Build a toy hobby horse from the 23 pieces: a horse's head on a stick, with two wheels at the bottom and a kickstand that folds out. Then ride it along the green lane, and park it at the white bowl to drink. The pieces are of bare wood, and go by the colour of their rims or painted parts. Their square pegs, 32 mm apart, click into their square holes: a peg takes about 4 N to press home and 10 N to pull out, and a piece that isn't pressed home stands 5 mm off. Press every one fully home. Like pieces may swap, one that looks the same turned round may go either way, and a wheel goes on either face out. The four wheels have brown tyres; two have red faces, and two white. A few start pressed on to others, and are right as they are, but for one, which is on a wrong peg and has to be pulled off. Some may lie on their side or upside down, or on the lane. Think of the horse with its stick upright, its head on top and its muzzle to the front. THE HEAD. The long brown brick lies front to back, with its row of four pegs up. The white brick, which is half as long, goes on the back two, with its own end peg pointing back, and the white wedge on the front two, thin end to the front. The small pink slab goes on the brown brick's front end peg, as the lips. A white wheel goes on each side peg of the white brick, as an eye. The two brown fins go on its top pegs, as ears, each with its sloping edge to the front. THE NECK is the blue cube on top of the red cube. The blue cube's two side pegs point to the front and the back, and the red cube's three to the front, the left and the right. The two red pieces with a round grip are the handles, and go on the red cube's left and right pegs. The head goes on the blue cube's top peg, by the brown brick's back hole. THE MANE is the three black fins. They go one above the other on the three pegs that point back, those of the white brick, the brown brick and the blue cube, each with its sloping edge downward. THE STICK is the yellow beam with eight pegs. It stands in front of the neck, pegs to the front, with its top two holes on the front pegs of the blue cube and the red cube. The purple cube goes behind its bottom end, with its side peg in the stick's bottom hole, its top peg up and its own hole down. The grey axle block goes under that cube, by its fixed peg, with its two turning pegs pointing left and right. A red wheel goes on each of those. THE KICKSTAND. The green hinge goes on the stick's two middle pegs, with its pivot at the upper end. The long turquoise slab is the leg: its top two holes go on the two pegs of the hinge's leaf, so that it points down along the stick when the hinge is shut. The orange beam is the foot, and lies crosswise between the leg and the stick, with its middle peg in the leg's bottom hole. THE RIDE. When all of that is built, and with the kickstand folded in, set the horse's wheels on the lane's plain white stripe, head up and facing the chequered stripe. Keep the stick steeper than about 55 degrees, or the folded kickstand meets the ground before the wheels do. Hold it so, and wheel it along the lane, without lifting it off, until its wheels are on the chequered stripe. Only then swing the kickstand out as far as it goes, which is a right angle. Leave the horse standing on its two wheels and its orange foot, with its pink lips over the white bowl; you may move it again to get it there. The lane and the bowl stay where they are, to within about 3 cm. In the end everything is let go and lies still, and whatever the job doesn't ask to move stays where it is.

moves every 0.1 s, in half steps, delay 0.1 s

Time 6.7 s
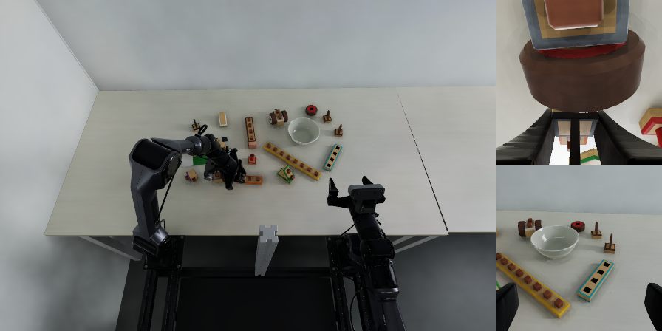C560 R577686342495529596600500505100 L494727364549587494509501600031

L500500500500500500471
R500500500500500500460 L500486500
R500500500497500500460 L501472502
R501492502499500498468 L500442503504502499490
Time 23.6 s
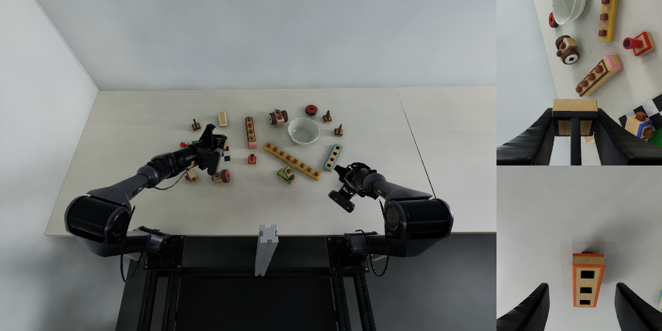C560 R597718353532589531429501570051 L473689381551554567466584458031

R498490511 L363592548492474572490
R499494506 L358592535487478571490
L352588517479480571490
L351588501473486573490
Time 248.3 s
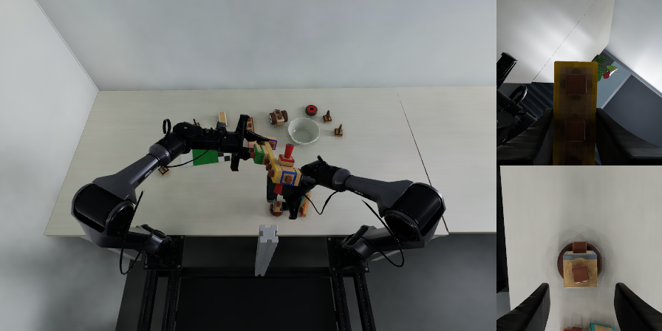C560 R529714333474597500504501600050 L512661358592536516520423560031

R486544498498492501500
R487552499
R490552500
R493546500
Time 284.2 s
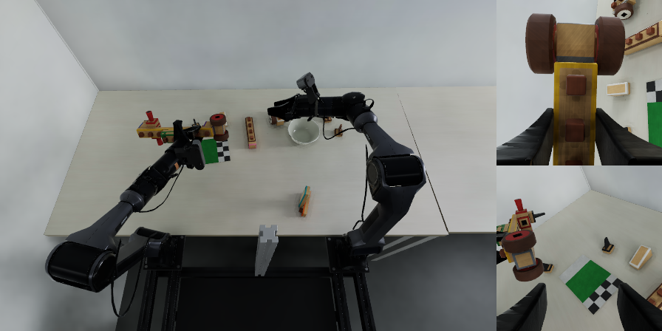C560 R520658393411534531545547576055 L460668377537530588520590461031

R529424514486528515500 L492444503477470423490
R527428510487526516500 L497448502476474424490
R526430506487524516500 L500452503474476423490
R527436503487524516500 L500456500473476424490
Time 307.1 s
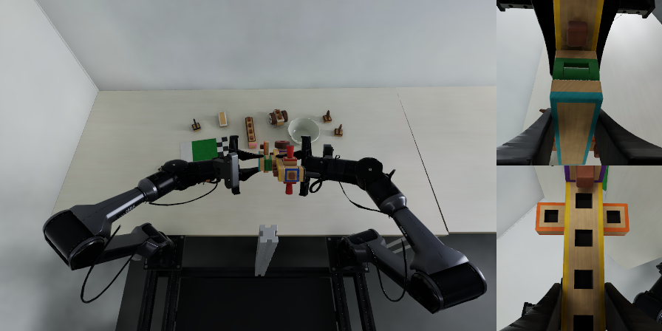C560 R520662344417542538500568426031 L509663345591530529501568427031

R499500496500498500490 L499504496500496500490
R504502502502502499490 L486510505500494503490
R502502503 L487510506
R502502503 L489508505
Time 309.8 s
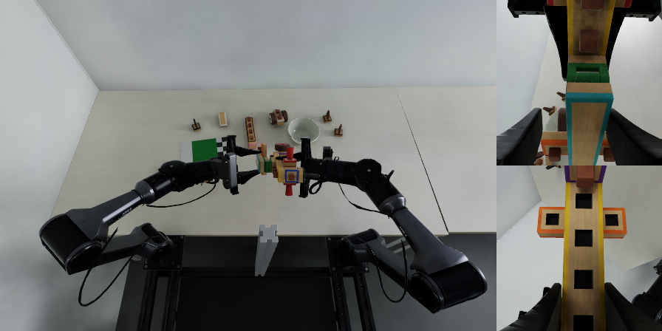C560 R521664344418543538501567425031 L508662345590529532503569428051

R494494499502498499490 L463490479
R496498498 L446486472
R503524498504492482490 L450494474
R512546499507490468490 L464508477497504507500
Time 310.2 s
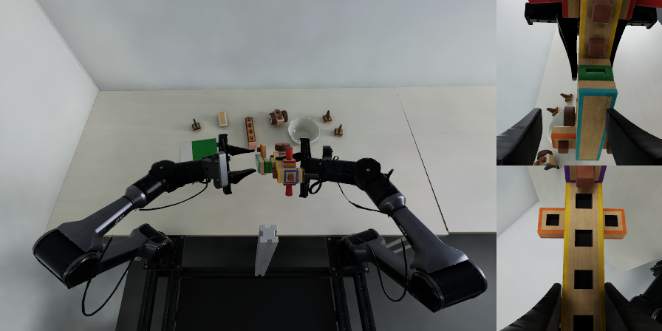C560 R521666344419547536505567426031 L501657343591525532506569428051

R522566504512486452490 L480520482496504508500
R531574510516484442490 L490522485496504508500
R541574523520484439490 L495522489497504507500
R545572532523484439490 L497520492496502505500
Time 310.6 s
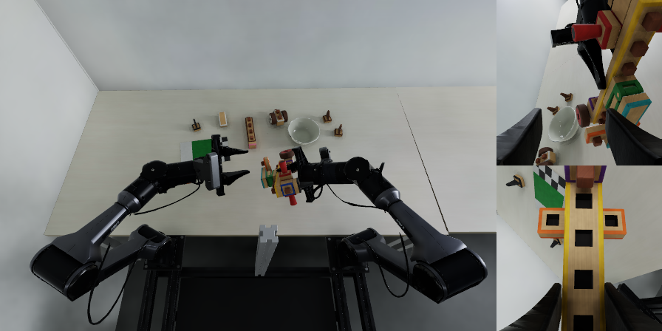C560 R525679341431567529533564431031 L499656342591526531505569428051

R545564539529480440490 L499520491496502505500
R544558545530478442490 L499520491497502507500
R539544551534474444490 L498516494
R533536557536470447490 L499510498
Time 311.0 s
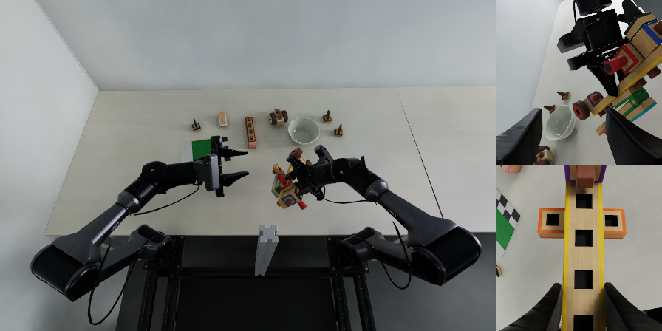C560 R533694344456585527565552445031 L498658341591528530503568427051

R521524561541466451490 L500506500
R512516565541462454490
R496510567542458458490
R484508568541454461490
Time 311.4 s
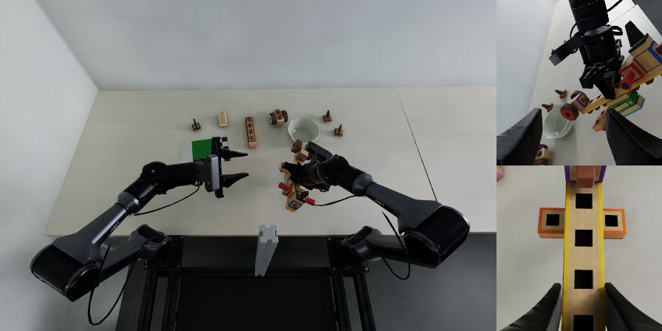C560 R540703352480592535591530472031 L498659341591529530502568427051

R468508562539448465490
R457508557536444467490
R447514550532444470490
R440520543528444473490
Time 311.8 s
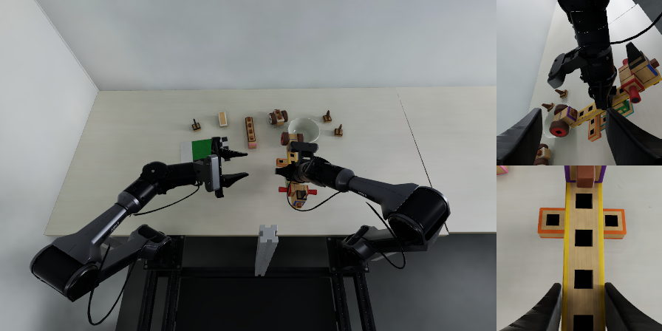C560 R538709359491589545600507507031 L498659341591529530502568427051

R448526530521460485490
R458532517514474495490
R470526509508488504490
R481524501503494508490
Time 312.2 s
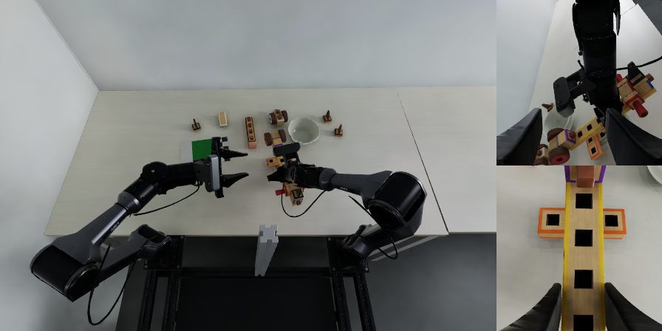C560 R533715363490586550597496525031 L498659341591529530502568427051

R486516498502498506490
R489510498500498507490
R490510497500498507490
R491512494499498506490
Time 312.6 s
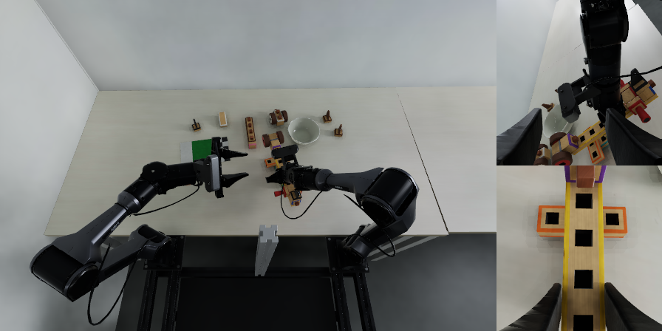C560 R532718364489585551596497526031 L498659341591529530502568427051

R492510496
R492508496
R492504496
R494502495
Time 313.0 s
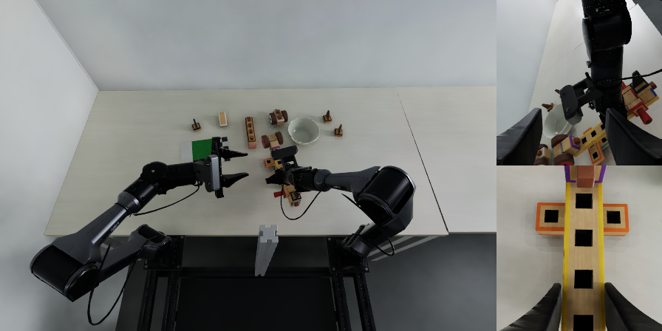C560 R532719364489585551596497526031 L498659341591529530502568427051

R495502493
R495502493
R495502493
R495502493
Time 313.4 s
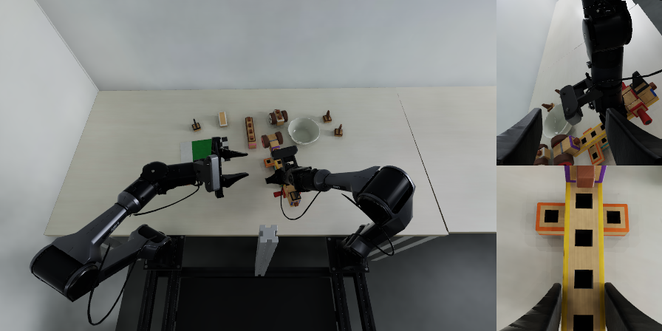C560 R532719364488585551597498526031 L498659341591529530502568427051

R495502493
R497502495
R497502495
R497500495
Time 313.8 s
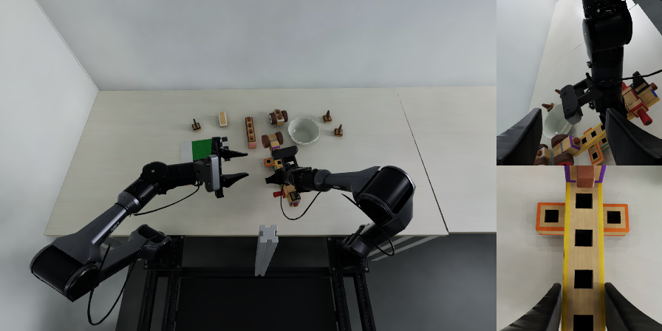C560 R532719364488585551597499525031 L498659341591529530502568427051

R498502497
hold
hold
R499500498500500500521
R499500498500500500521
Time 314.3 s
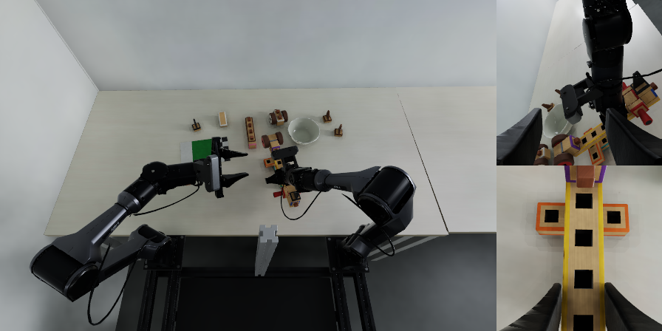C560 R531719364487585551597499526034 L498659341591529530502568427051

R500500500500500500517
R506498505
R508498504
R506498505
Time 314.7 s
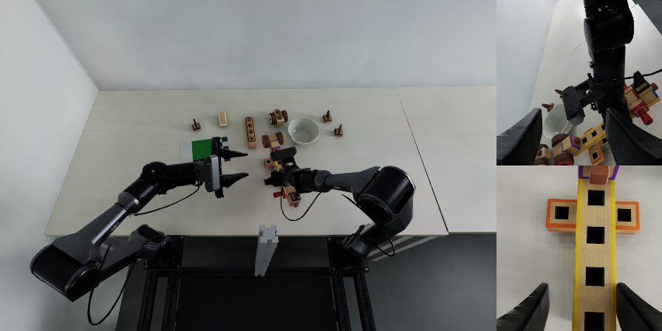C560 R530719363485585550596501528051 L498659341591529530502568427051

R506498505
R508490501
R509482499
R509466489 L500498503499500498500
R508456480 L499498506499498498500
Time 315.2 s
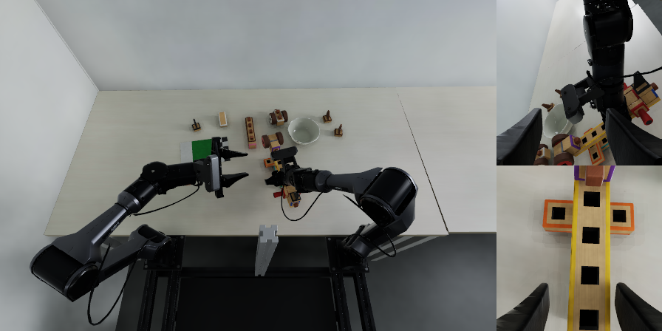C560 R531717362486585551596500527051 L498659341591529530502568427051

R508450473 L493496525497490495500
R506446467 L488492543493482490500
R504462475 L467488585486460483500
R501478484 L446486621478442479500
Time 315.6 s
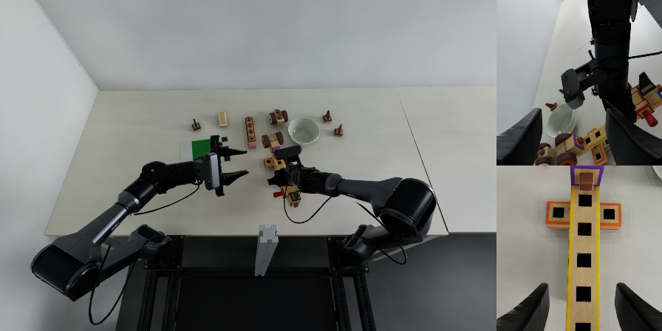C560 R533709358487585551596499526051 L497658346590526536510566426051

R498488494 L421490644471430474500
R494492499 L406494648469424470500
R494492502 L390498639471424469500
R494494502 L379500630471424469500
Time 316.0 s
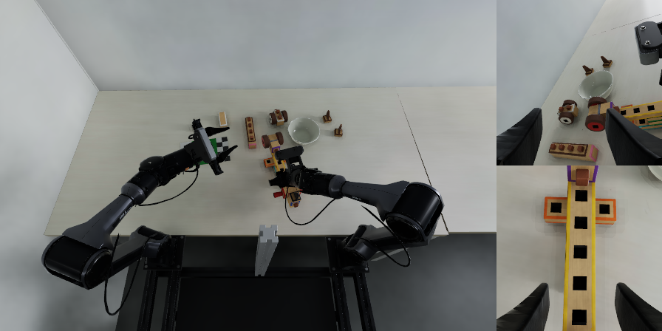C560 R534709357488586550597498526051 L483660369571525565549549428051

R494494502 L367510614471424469500
R494494502 L358518601470424468500
R494494502 L348528583470422465500
R496496501 L343532570470422465500
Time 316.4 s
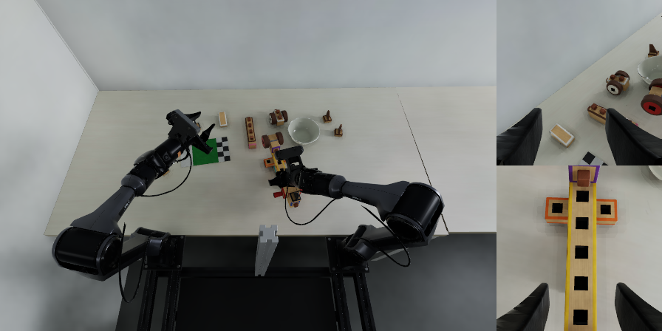C560 R533708357487585550597499526051 L464664385546530584579531446051

L339540550469422463500
L339546536469422463500
L341554515468422459500
L344562498469422456500
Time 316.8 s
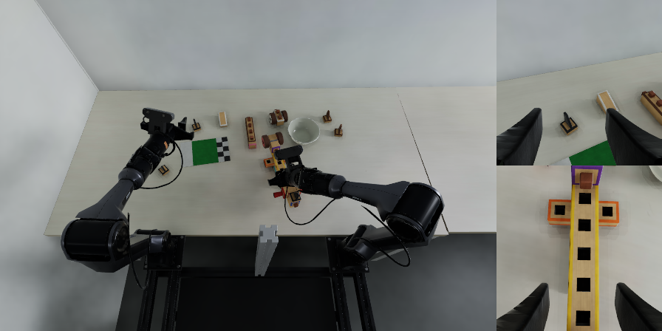C560 R533708357487585551597499526051 L438673393512542590599505484051

L356568477468422454500
L367572465467422450500
L387574448469422446500
L402576437469424443500
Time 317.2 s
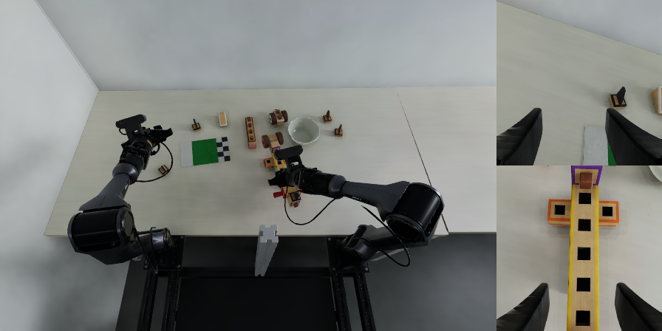C560 R533708357487585551597499526051 L412688387485563576591480535051

L426576430471426442500
L443574427472430439500
L466566428476430436500
L483560431479432432500
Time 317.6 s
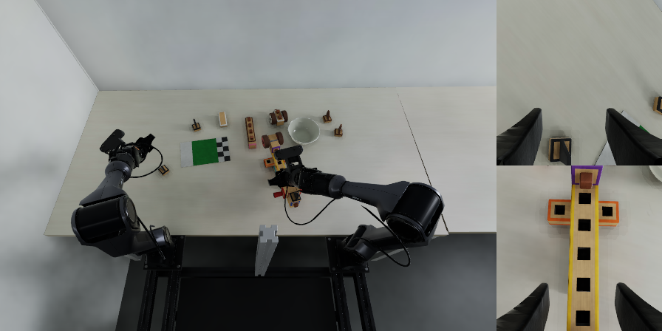C560 R533708357487585551597499526051 L402702374482582554558464574051

L502554440480434431500
L515552448481436428500
L525546465484440426500
L528540478487440423500
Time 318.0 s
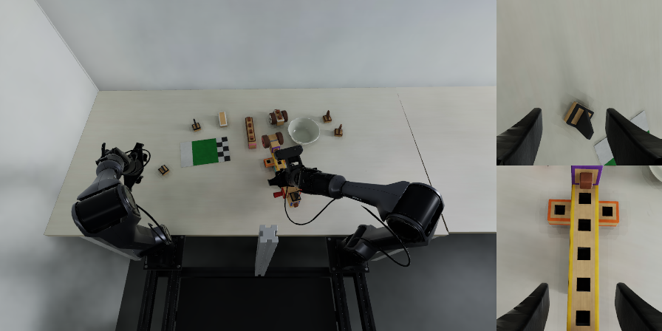C560 R533708357487585551597499526051 L404712363501592538511462592051

L530532494489442422500
L529526506492444423500
L523522518494446423500
L517518527496446425500
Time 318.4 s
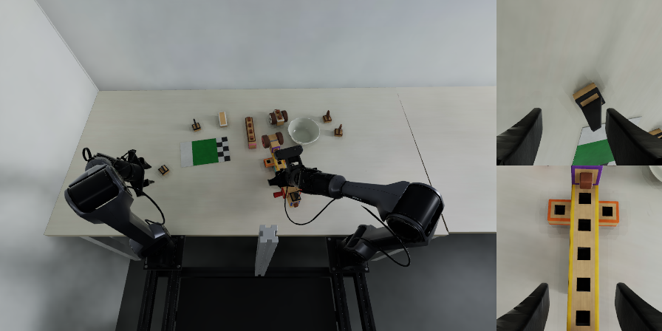C560 R533708357487585551597499526051 L410718362529589536464475590051

L506512533499452432500
L499508533500456441500
L494504529502466454500
L491502526502472464500
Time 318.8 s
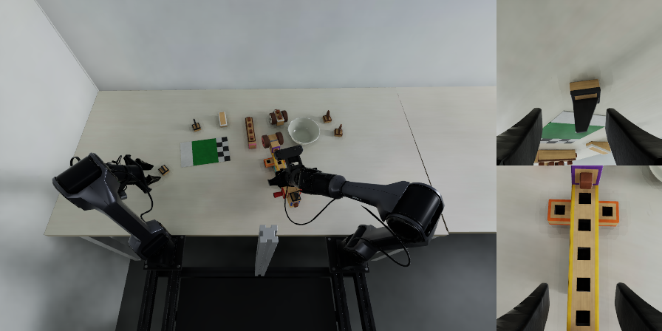C560 R533708357487585551597499526051 L411721366547577543440492579051

L490498517502482479500
L493494510503490490500
L493494505502494496500
L495494503
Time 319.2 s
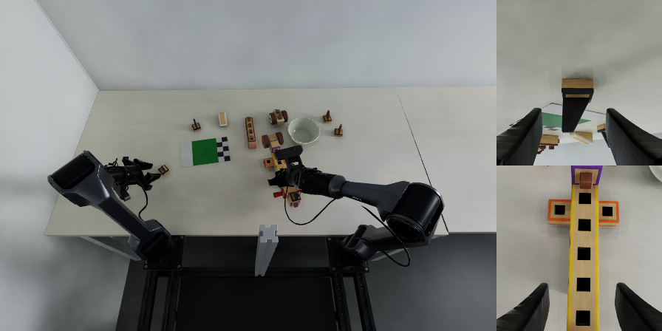C560 R533708357487585551597499526051 L410722369551572547432500574051

L495494503
L495494503
L497496502
L497496502
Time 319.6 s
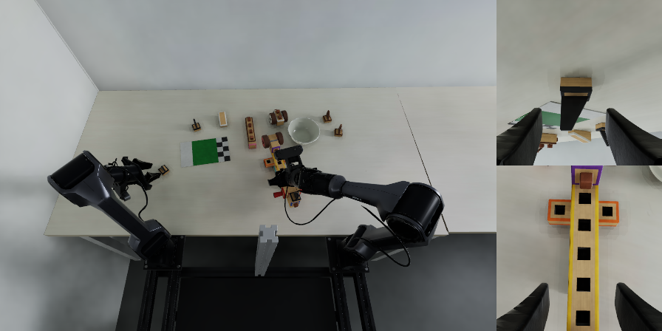C560 R533708357487585551597499526051 L410721369551571548432500573051

hold
hold
hold
hold
